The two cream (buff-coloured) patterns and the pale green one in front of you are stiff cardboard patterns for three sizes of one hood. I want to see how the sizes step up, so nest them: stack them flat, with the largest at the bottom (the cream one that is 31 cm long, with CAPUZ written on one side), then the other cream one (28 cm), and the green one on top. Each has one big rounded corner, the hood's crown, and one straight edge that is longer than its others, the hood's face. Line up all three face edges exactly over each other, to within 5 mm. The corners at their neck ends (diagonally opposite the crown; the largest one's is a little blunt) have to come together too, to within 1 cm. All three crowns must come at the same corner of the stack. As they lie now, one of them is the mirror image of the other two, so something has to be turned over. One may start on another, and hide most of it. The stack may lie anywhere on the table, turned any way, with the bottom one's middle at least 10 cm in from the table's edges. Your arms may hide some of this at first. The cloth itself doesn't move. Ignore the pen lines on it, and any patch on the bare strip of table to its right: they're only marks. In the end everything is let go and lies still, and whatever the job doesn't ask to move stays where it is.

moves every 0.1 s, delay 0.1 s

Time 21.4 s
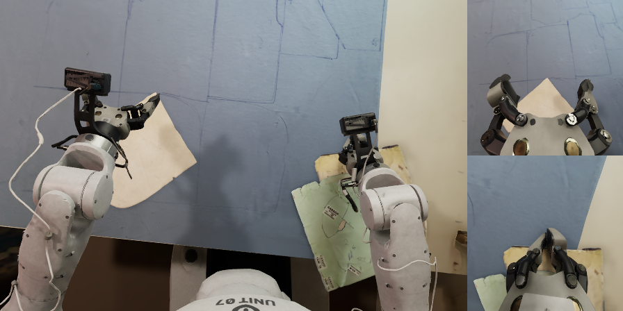C587 R561715264494582557599497515000e575669149 L437676287511560579599500486121e395657168

R501507485
R502508485
R502508486
R502508485
R502508485
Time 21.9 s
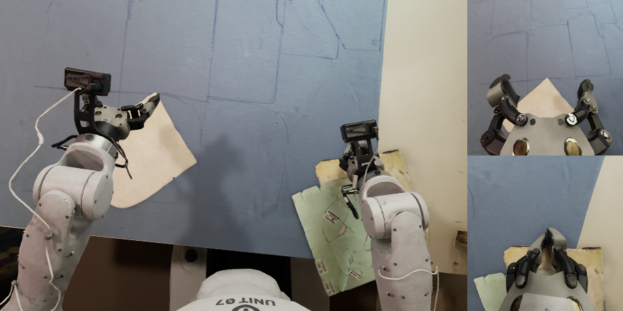C587 R561715260494582557599497515000e575667145 L437676287511560579599500486121e395657168

R501508487
R501508487
R501508486
R501508488
R501509489
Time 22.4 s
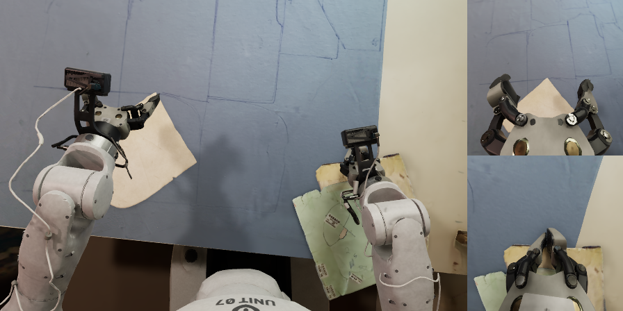C587 R562715257494582557599497515000e575666143 L437676287511560579599500486121e395657168

R501508489
R501508489
R501509491
R501509492
R501508492
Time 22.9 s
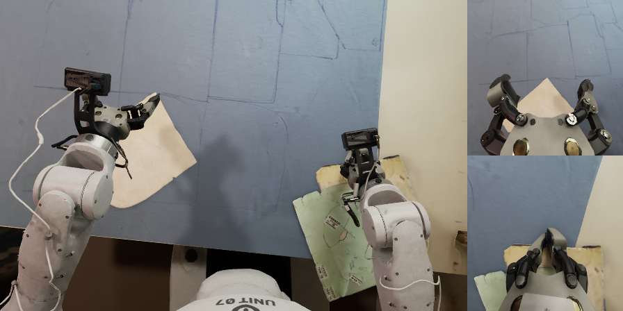C587 R562715256494582557599497515000e575665141 L437676287511560579599500486121e395657168

R501508492
R501509492
R501509492
R501508492
R501496490498500501514 L497509503497498501463
R501483489498500501506 L493518506494496501463
R501476484501502506508 L490528511490494501460
R501476479503505512500 L488534513488492502460
R503488468501507516514 L488536515488492502460
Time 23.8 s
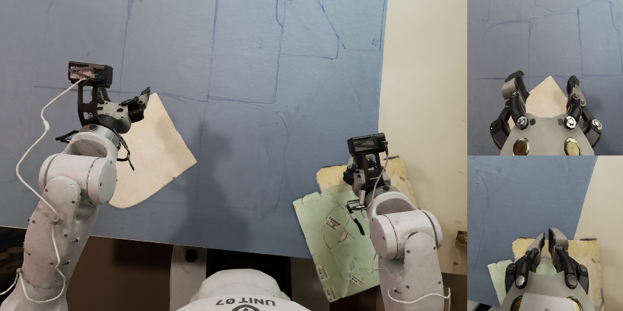C587 R561708252489581558599504514008e575663136 L434684289504568573600501493073e397658173

R503495465501508519511 L489536515488492501460
R505499462499509520518 L488536514487491500460
R506500461498508520513 L489536513487491500462
R506499461496508521518 L492533511491494500477
R507500459494508521512 L495530508494496499494
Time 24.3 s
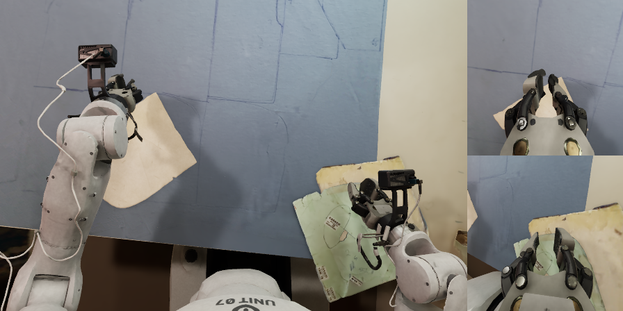C587 R561704235468572562592539502032e567650118 L428702296493582556600503507003e403659186

R511502452494510519511 L497528503496498500500
R514503444493513518505 L499525501
R518505436492516517500 L501518500
R520505432492517516500 L501513499
R521505429492517516500 L501507499
